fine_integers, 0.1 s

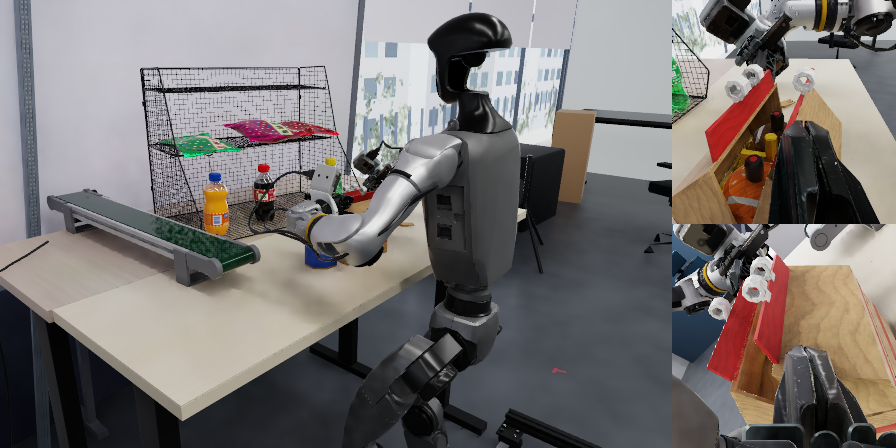R 277 -63 122, -10 98 -17, 72 -5 -70, 0. L 230 56 146, 9 -100 2, -100 -9 -1, 0. Camera -401 902 443, 59 -75 -32, -78 -62 1
27655,-6313,12172,-15976,-7592,-4986,0,23008,5641,14606,12598,-11633,12967,0

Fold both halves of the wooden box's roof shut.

27639,-6508,12162,-16026,-7636,-4981,48,24710,5641,14100,12743,-11714,12909,0
